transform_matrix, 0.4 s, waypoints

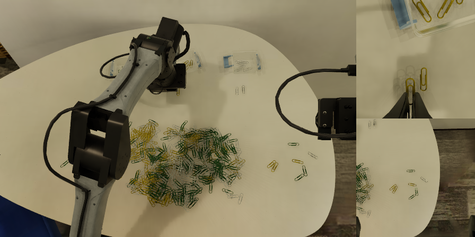R 273 -281 293, 43 -1 -90, -1 -100 0, 98. L 499 56 39, 22 -10 -97, -3 -99 10, 6. Camera 3 -5 853, 44 4 -90, 2 -100 -4
right matrix: 0.903 -0.014 0.430 0.273 -0.012 -1.000 -0.009 -0.281 0.430 0.003 -0.903 0.293; gripper: 0.098
left matrix: 0.976 -0.029 0.217 0.499 -0.007 -0.995 -0.100 0.056 0.219 0.096 -0.971 0.039; gripper: 0.006

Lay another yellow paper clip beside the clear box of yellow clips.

right matrix: 0.903 -0.014 0.430 0.272 -0.012 -1.000 -0.008 -0.280 0.430 0.003 -0.903 0.293
left matrix: 0.977 -0.019 0.215 0.500 -0.001 -0.997 -0.082 0.056 0.215 0.080 -0.973 0.030; gripper: 0.004
